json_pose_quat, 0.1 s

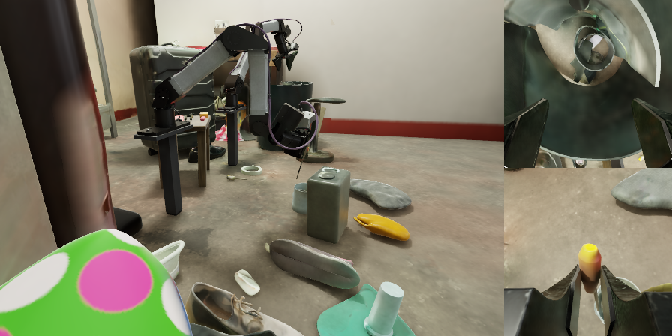R 421 -65 204, 40 86 -32, 88 -45 -11, 20. L 162 754 501, 26 40 -88, 84 -54 1, 86. Camera 545 -1024 490, -30 89 -34, 95 32 0
{"right": {"position": [0.421, -0.065, 0.204], "rotation": [0.342, -0.710, -0.396, -0.471], "gripper": 0.020}, "left": {"position": [0.162, 0.754, 0.501], "rotation": [0.115, -0.849, -0.467, -0.219], "gripper": 0.086}}

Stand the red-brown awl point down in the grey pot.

{"right": {"position": [0.437, -0.069, 0.197], "rotation": [0.352, -0.701, -0.372, -0.496], "gripper": 0.000}, "left": {"rotation": [0.115, -0.849, -0.467, -0.220], "gripper": 0.087}}
